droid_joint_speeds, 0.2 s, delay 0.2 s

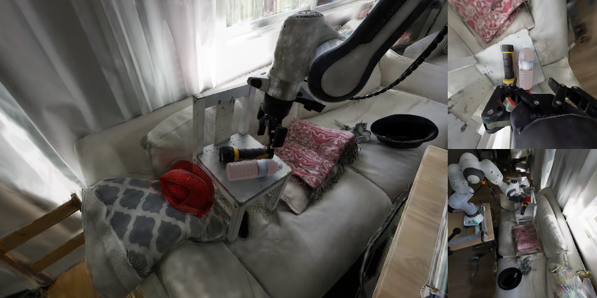R joints -35 28 40 -133 -26 160 -29, 538 108 388, 11 15 -98, -81 59 0, 79. Camera 273 534 843, 53 -50 -69, -73 -68 -7

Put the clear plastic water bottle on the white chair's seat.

[0.01, 0.01, -0.01, 0.01, 0.04, 0.01, -0.06, 0.05]
